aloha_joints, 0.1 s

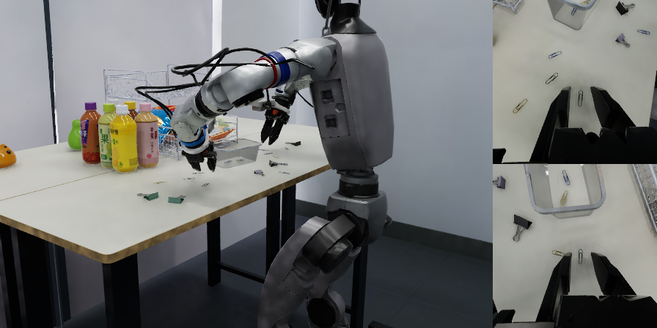R joints -49 -56 44 1 22 41 54, 290 -144 42, 15 44 -89, 94 -35 -1, 31. L joints -23 81 -38 0 -40 4 -48, 239 187 39, 22 -60 -77, -94 -34 1, 31. Camera -522 1077 351, 57 -78 -25, -81 -59 0
[-0.406, 1.412, -0.670, -0.008, -0.695, 0.078, -0.833, 0.38, -0.861, -0.978, 0.773, 0.025, 0.378, 0.722, 0.941, 0.38]

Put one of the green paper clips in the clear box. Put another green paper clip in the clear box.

[-0.373, 1.429, -0.665, 0.028, -0.703, 0.046, -0.836, 0.38, -0.862, -0.976, 0.789, 0.051, 0.362, 0.708, 0.948, 0.38]
